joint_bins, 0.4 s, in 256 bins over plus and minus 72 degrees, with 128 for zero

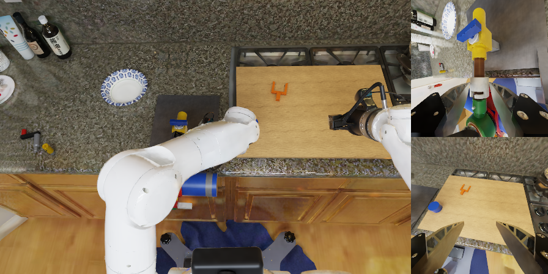R joints 98 -44 -95 -109 135 43 -3, 476 -347 243, 61 8 -79, 13 -99 0, 63. L joints 125 98 -125 -92 158 46 71, 439 151 129, 23 59 -77, -20 -75 -64, 41. Camera -12 0 1031, 49 6 -87, 0 -100 -7

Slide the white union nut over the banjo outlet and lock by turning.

128 128 128 128 128 128 128 189 125 127 127 123 127 126 128 0
